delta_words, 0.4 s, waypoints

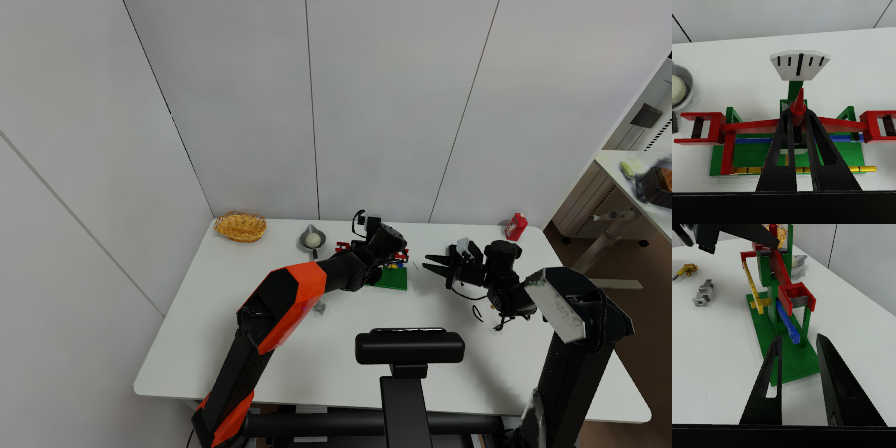R 246 648 492, -88 16 45, 46 1 89, 23. L 96 622 533, 15 50 85, 99 -2 -16, 10. Camera 773, 0 71 70, 100 1 0

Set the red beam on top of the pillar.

R right 0 tipaway 0 open 1 L left 1 down 5 near 2 tipaway 2 ccw 1 close 10
